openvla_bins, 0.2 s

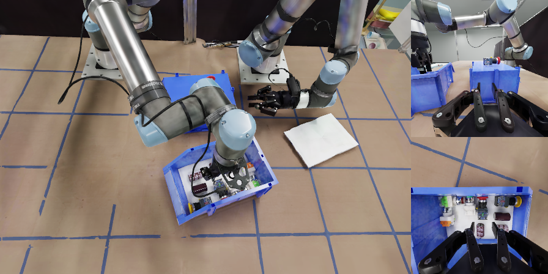R 47 126 733, -6 49 87, -93 28 -22, 48. L 179 -140 887, -100 5 -2, -5 -87 48, 32. Camera 807, 6 -49 -87

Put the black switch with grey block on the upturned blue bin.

127 133 135 128 127 127 138 128 128 128 128 128 128 92
